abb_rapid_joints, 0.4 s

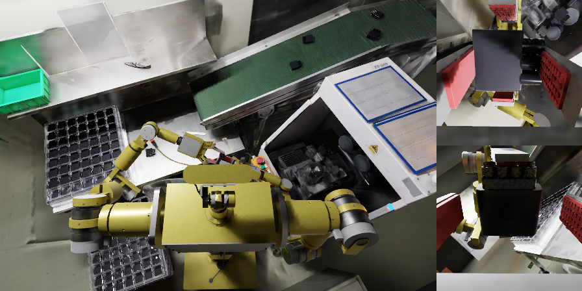R joints -114 100 -107 96 -83 61 -65, 336 -11 300, 31 92 22, 68 -5 -73, 82. L joints -114 -82 131 -106 -77 75 -86, 342 -6 307, -24 -89 -40, 63 -45 63, 53. Camera -146 -1 1341, 47 0 -88, -1 -100 -1
T_ROB_R: MoveAbsJ [-113.6,100.2,-107.2,96.4,-83.2,60.9,-65.1], vmax, fine, tool0;
T_ROB_R: g_MoveTo 82.1;
T_ROB_L: MoveAbsJ [-113.7,-81.6,131.1,-105.8,-77.0,74.7,-85.7], vmax, fine, tool0;
T_ROB_L: g_MoveTo 53.0;

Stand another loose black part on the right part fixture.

T_ROB_R: MoveAbsJ [-113.6,100.2,-107.3,96.5,-83.2,60.7,-64.6], vmax, fine, tool0;
T_ROB_R: g_MoveTo 30.9;
T_ROB_L: MoveAbsJ [-113.8,-81.7,131.1,-105.7,-76.9,74.7,-85.7], vmax, fine, tool0;
T_ROB_L: g_MoveTo 11.7;
